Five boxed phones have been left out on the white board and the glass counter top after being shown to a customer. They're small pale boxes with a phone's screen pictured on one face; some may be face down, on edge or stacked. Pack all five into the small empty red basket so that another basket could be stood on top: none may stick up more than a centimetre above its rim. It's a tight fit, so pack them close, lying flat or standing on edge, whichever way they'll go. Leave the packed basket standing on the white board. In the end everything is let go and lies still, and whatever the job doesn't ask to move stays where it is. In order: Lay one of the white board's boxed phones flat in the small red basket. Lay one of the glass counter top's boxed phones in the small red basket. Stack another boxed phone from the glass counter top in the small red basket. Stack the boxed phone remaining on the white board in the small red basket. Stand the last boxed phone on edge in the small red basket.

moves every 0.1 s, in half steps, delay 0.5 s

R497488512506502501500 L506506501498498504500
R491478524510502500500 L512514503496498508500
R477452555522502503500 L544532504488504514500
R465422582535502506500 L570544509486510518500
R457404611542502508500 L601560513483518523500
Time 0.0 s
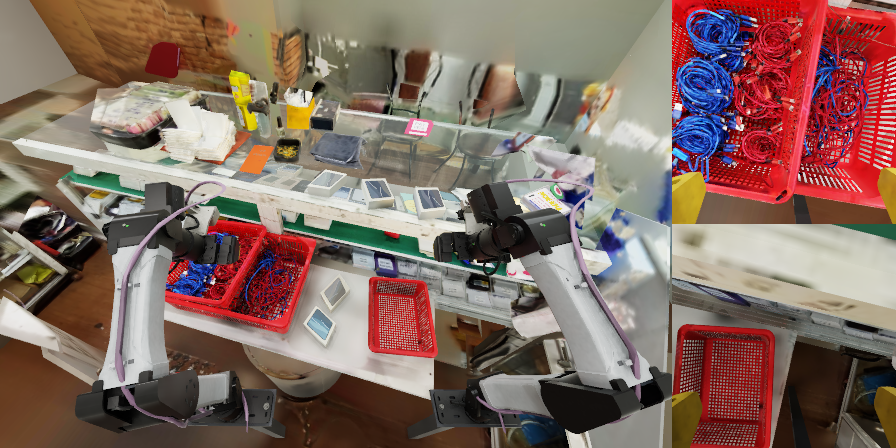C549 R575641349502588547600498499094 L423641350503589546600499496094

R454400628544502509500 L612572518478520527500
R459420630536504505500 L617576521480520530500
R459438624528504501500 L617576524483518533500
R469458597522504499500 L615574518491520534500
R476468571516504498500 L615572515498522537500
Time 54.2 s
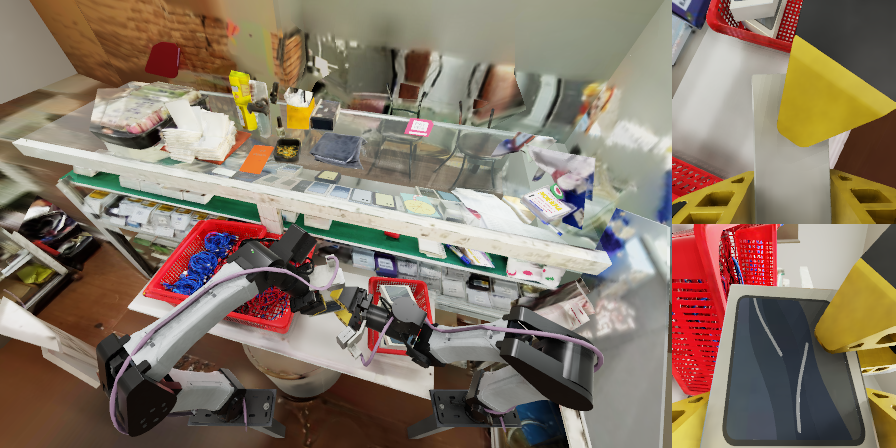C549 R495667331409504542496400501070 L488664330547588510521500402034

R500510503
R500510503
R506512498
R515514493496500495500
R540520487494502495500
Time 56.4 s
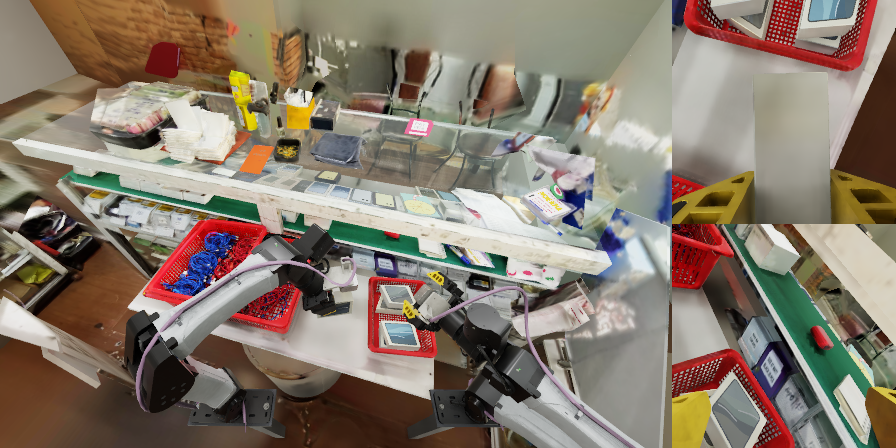C549 R552661337457528586566445551084 L497668331541591502515496401034

R602556422402578533500 L594518501500516500490
R586548422412570532500 L565508496500512500490
R554546426428550528500 L528498491500508500490
R531540431441534525500 L510490487500506500490
R504540439453516518500 L503488488
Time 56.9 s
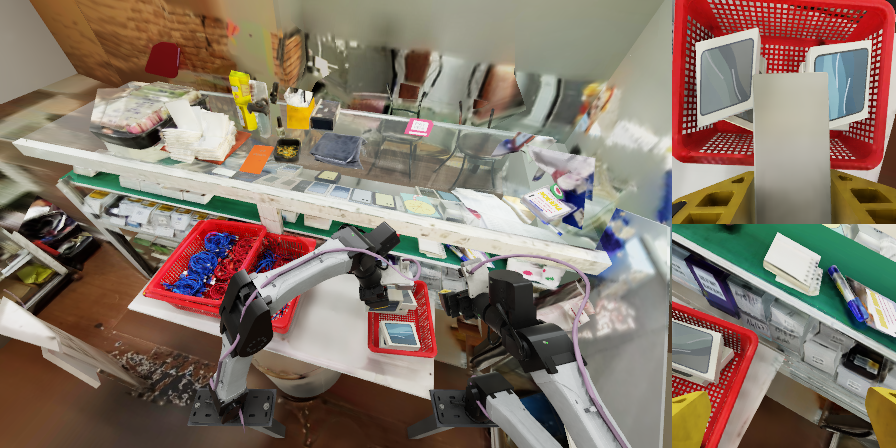C549 R582664338498566575597484517084 L531677337538592494498494400034

R490532444464506515500 L503488488
R487530450469500512500 L504488489
R488530454472500509500 L504486489
R489528456472500509500 L504488492
R488526459473500508500 L505488494
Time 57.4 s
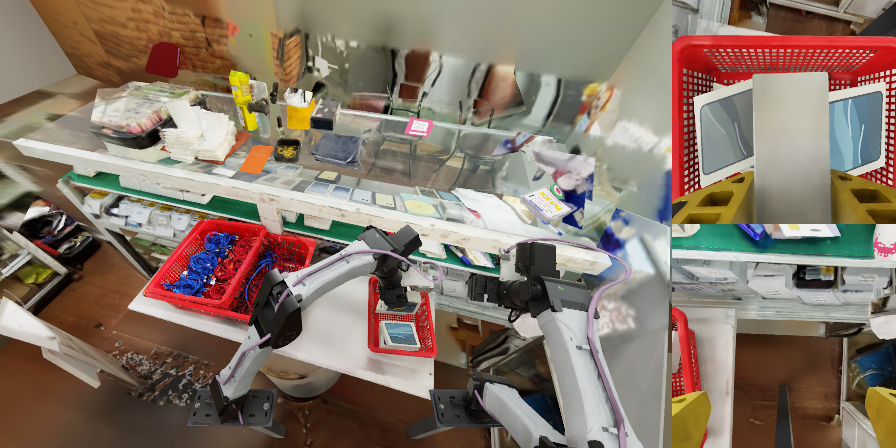C549 R599666334511588546598499478084 L541681338538592492494494400034

R490524460476500508500 L504492495
R492520466480500507500 L502494496
R493514470485500504500 L500496497
R494510479490498503500
R495506486493498500500
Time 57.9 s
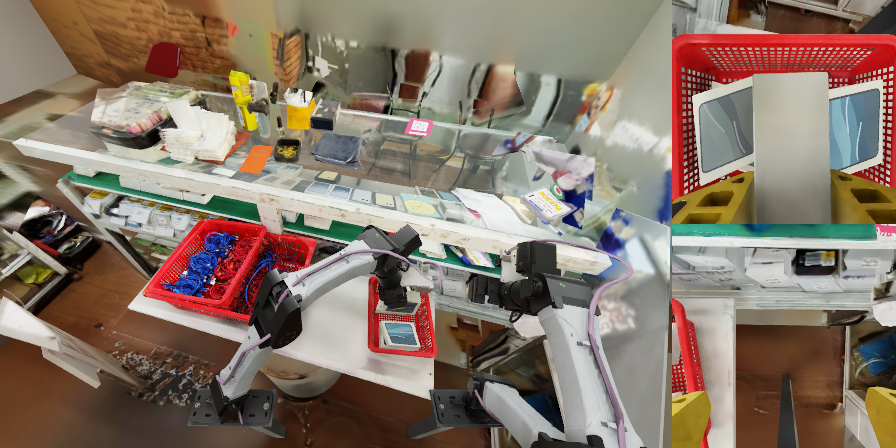C549 R599667332510590542597500477084 L541680338538592492493494400034

R498504494
hold
hold
hold
hold
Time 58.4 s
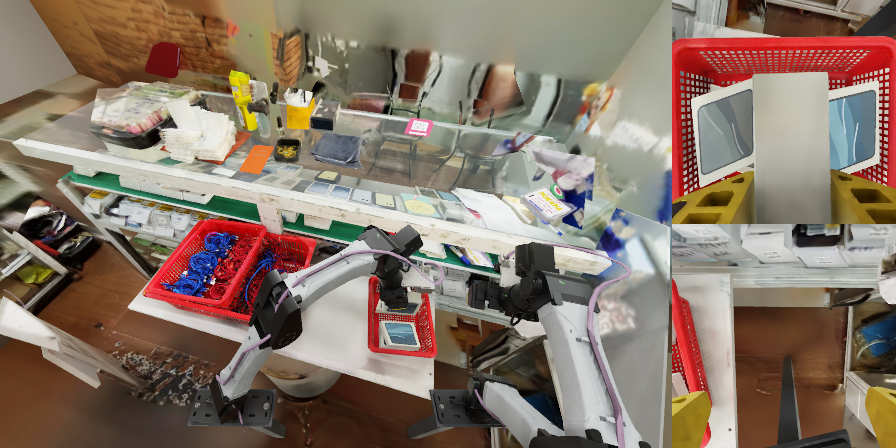C549 R598670328507594534597501476084 L541680338538592492492494400034

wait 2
L504498502
L505502504503498500490
L510508503506498501490
L511518501507498502490
L512528503508498504490
L511536504508498504490
L508548507505496504490
L502556509504496505490
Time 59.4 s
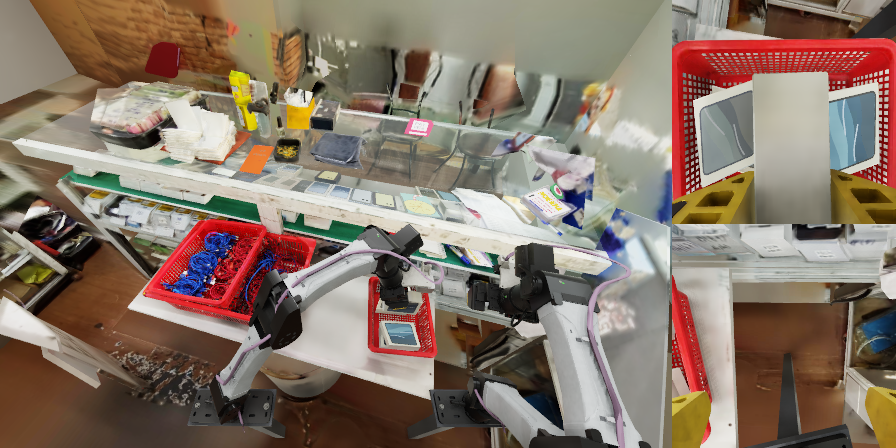C549 R598670327507594533597501476084 L542679338538592492492495400034

L499556508504496505490
L500548510504496502490
L503544510506496501490
L503542510506496501490
L503540510504496499490
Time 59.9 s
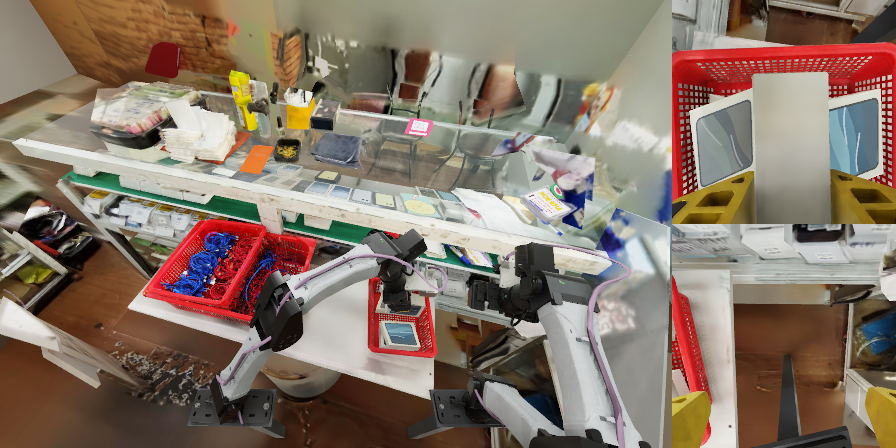C549 R598670328507594533597501476084 L544682336538592493490497401034

L503540510504496499490
L500544507
L500544507
L499544506
L499540506504496502490
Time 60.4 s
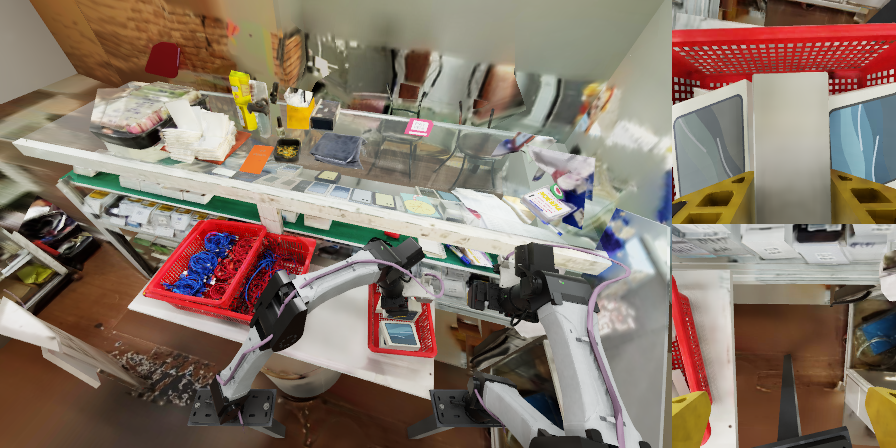C549 R598670328507594533597501477084 L543690337537593493491496401034

L499534506
L498528507
L496526505
L495524504
L495522504501496504490
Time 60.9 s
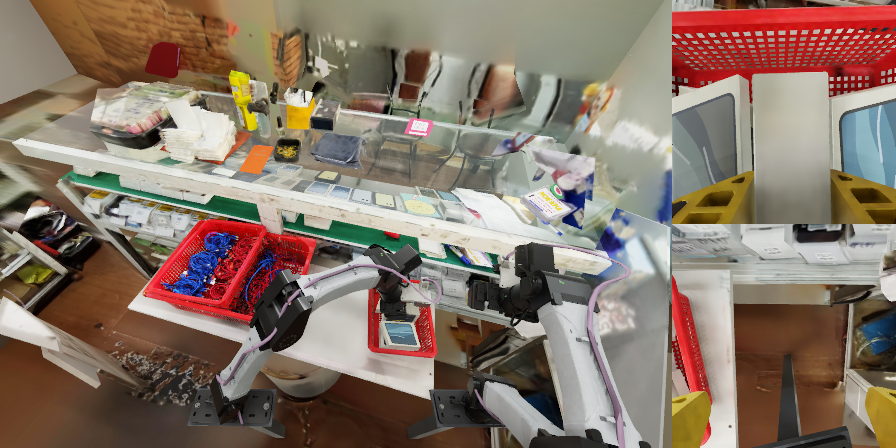C549 R598670328507594533597501477084 L543696337537593493491497400034

L495520504
L495520504501496504490
L495520504
L496518501
L497512500
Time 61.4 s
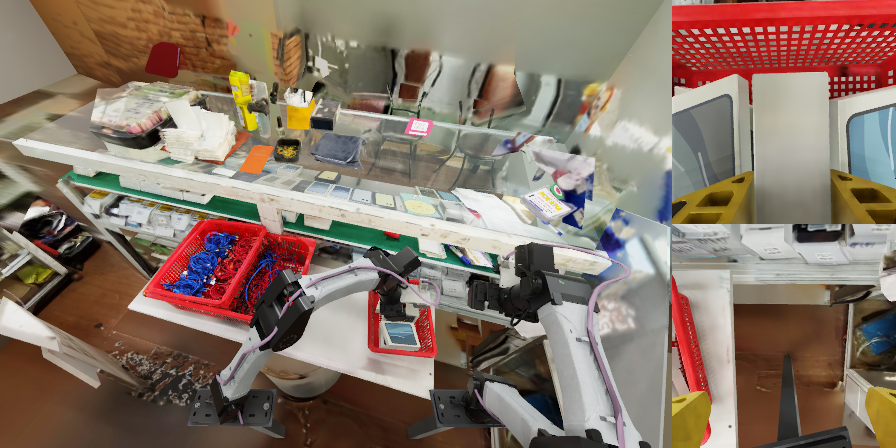C549 R598670328507594533597501476084 L543698337537593494491497400034

L498510501
L500508500
L499508498
L499508498
L499508498
L499506498
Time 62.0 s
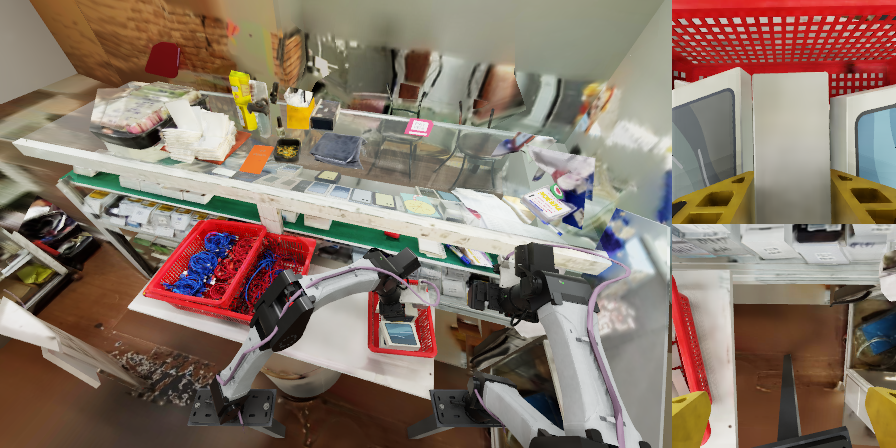C549 R598670328507594533597501476084 L543699337536593495492498400034

L499504498
hold
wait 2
L500500500500500500514
L500500500500500500506
hold
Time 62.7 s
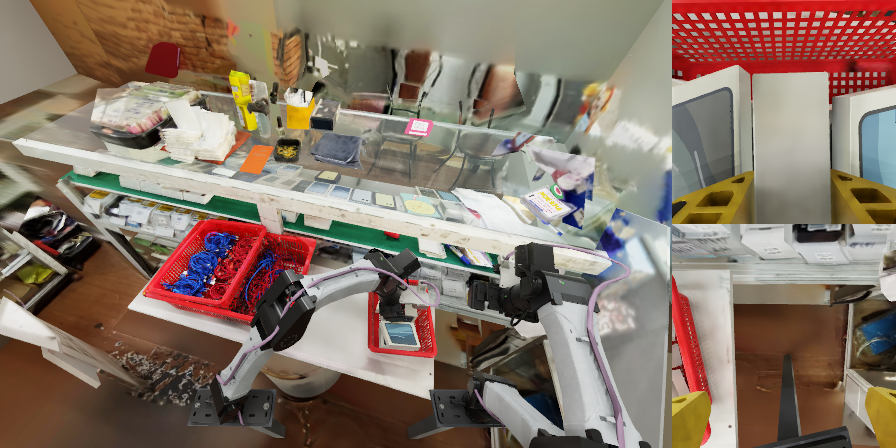C549 R598670328507594533597501476084 L543700337536593495493498400034

L495502496
L494502495
L492502496
L492502496
L488498494496500505500
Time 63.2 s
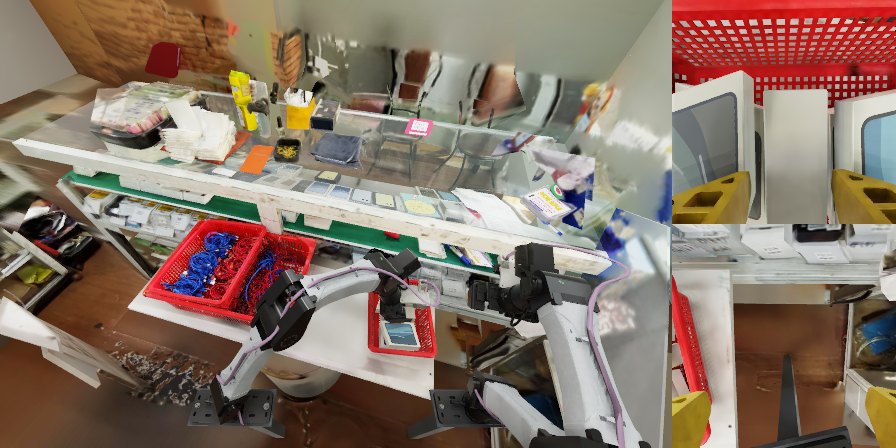C549 R598670328507594533597501476084 L544700338537593496492499400042

L483492491496500508500
L481466492498500507500
L484438495
L484406499504500499500
L481386502506500495500
L476396501506500495540
L476414501508500497540
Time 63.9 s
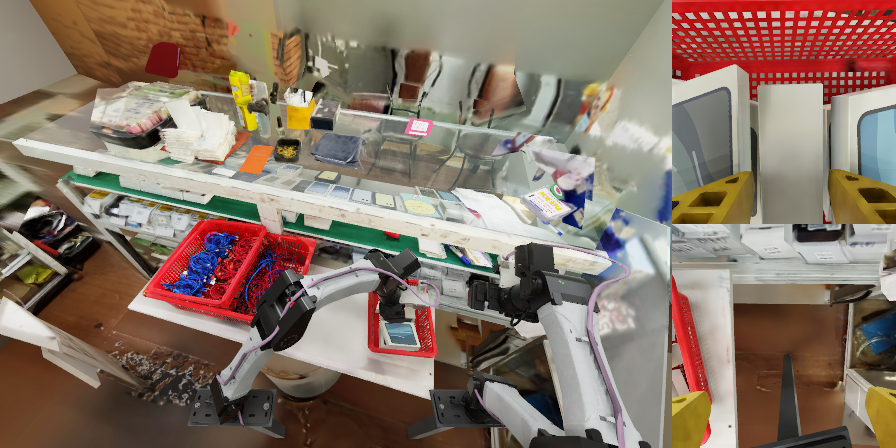C549 R598670328507594533597501476084 L542700337535594495492497400040

L480450500504500499537
L484476502504500502516
L488486504504500502508
L490486507
L490484507
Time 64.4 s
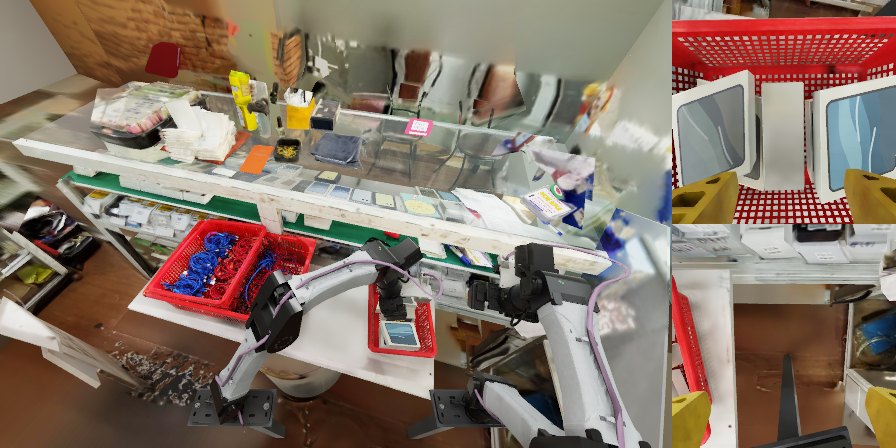C549 R598670328507594533597501476084 L541686336536593496492498400068

L493484508
L493484508
L496484508
L498486507
L499490506
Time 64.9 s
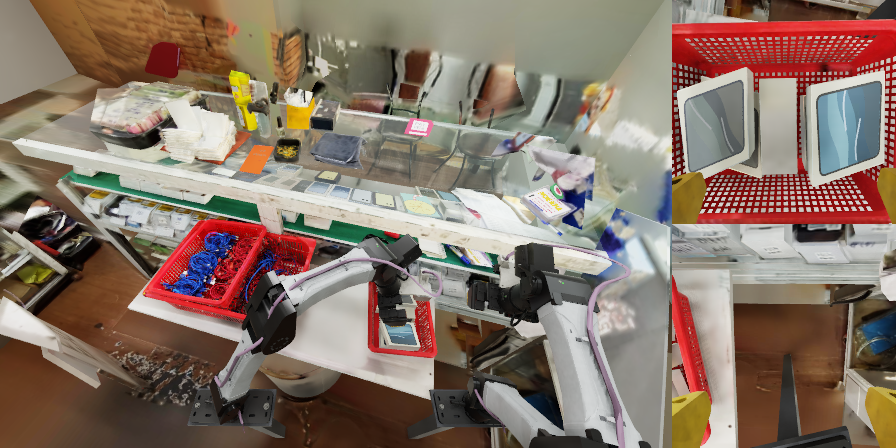C549 R598670328507594533597501476084 L540684335536593495492498400094

L501496504
L501502504
L500502503
L500506500
L500506500
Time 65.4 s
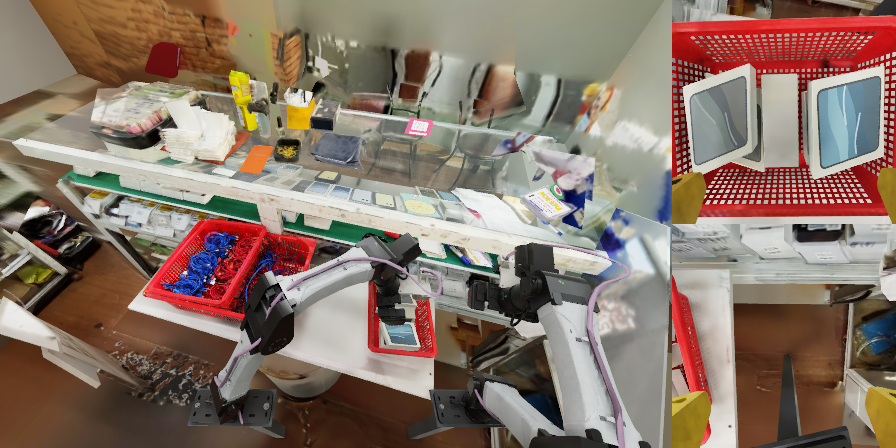C549 R598670328507594533597501476084 L539682336536593497492500400094

L502506499
L502506499
L500504500
L502504499
L502504499
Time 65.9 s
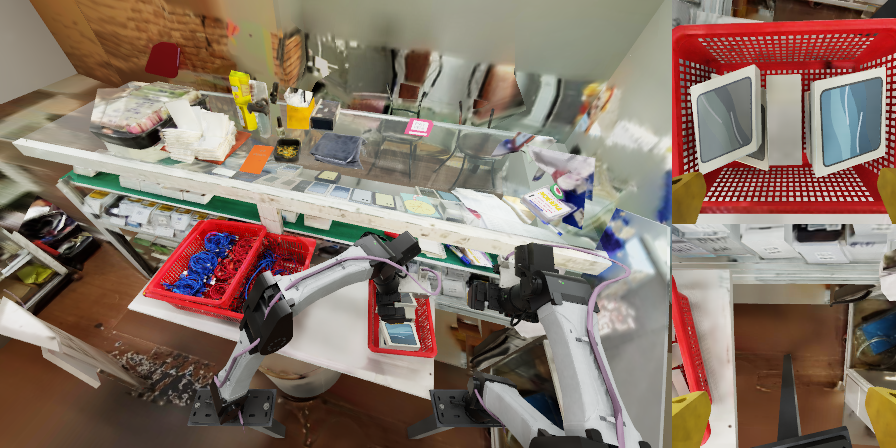C549 R598670328507594533597501476084 L539681336536593498492501400094

L502504499
L500504500
L500504500
L500504500
L500504500
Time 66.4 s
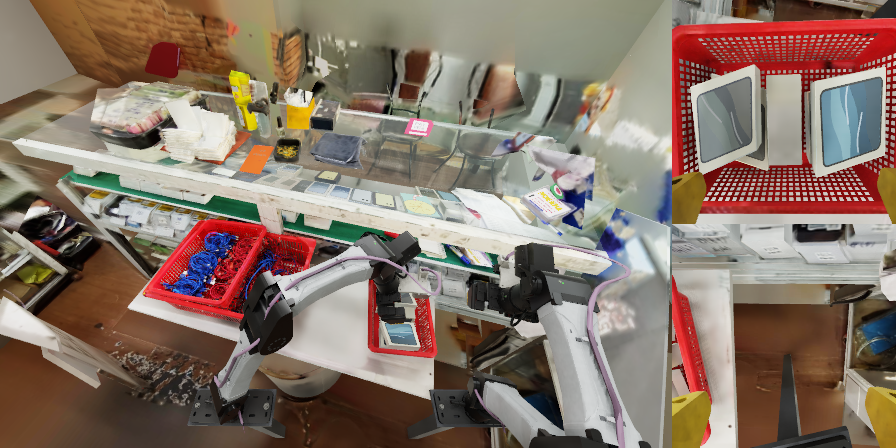C549 R598670328507594533597501476084 L539681336536593498492501400094

L500504500
L500504500
L500504500
L500504500
L500504500
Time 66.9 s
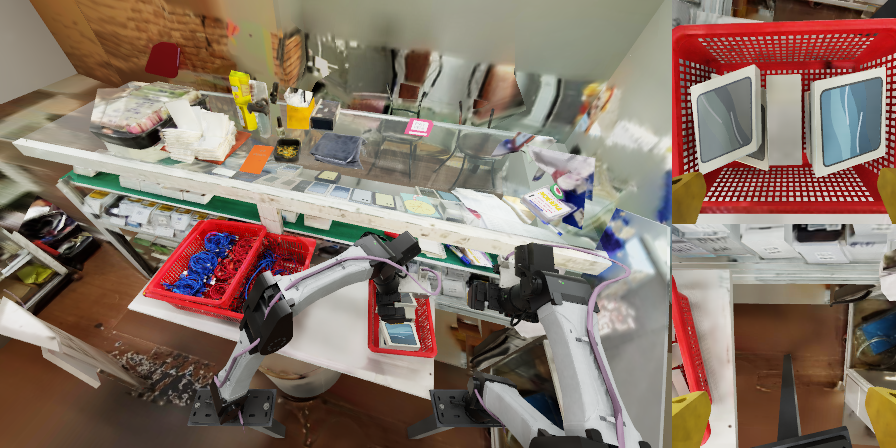C549 R598670328507594533597501476084 L539681336536593498492501400094

done
